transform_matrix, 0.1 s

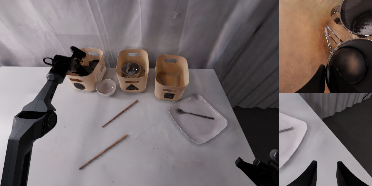R 155 -409 204, 62 -46 -63, -58 -81 2, 25. L 663 322 109, 65 18 -74, -28 -84 -46, 5. Camera 86 -47 638, 61 1 -80, 2 -100 0
right matrix: 0.527 -0.581 0.620 0.155 -0.355 -0.814 -0.461 -0.409 0.772 0.023 -0.635 0.204; gripper: 0.025
left matrix: 0.708 -0.281 0.648 0.663 -0.504 -0.844 0.184 0.322 0.495 -0.457 -0.739 0.109; gripper: 0.005

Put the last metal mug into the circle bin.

right matrix: 0.527 -0.581 0.620 0.155 -0.354 -0.814 -0.461 -0.409 0.773 0.024 -0.634 0.204; gripper: 0.026
left matrix: 0.705 -0.288 0.648 0.664 -0.509 -0.842 0.180 0.322 0.494 -0.456 -0.740 0.103; gripper: 0.026
